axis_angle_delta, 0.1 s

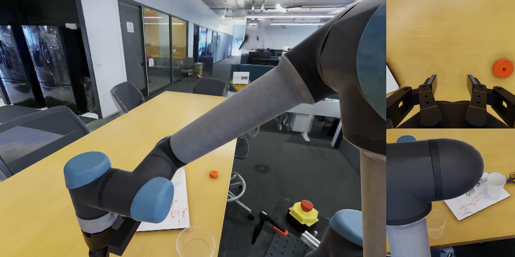R 432 363 54, 0 0 -100, -45 89 0, 48. Camera 105 448 555, 59 -69 -42, -75 -66 3

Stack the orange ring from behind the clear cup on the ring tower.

position: -4.6 7.9 -0.7; rotation: -0.04 0.03 1.00 9.4; gripper: 4.8
